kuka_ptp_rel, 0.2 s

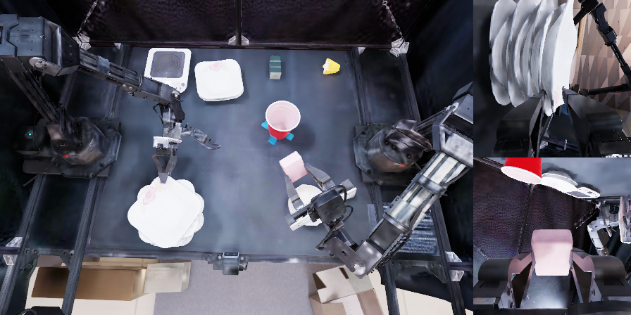R joints 54 14 16 -67 107 114, -130 -141 236, 87 47 -17, -49 84 -21, 35. L joints 16 14 40 -65 83 51, -124 184 114, -94 2 -34, -34 -7 94, 18. Camera -314 -22 805, 35 2 -94, 3 -100 -1

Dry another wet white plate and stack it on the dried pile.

R: GRIP(0.0)
L: GRIP(18.9)
